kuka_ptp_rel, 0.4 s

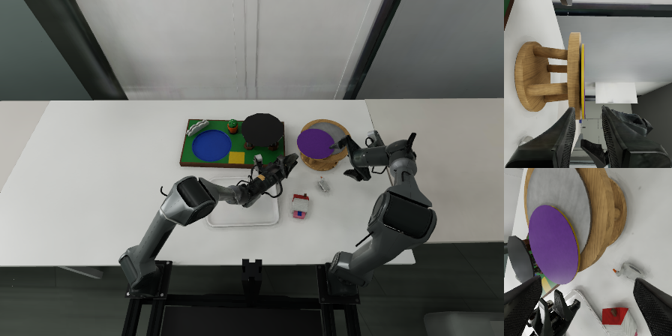R joints -25 94 -61 44 57 -2, 355 -327 153, 44 42 -79, -58 -53 -61, 100. L joints -52 132 -70 -2 -59 -94, 373 -170 124, 64 -77 2, 0 2 100, 29. Camera -137 -21 907, 52 0 -86, 0 -100 0

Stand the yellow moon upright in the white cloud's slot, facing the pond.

R: PTP_REL {A1 0.02, A2 -0.07, A3 -0.06, A4 -0.05, A5 0.06, A6 0.11}
L: GRIP(27.9)
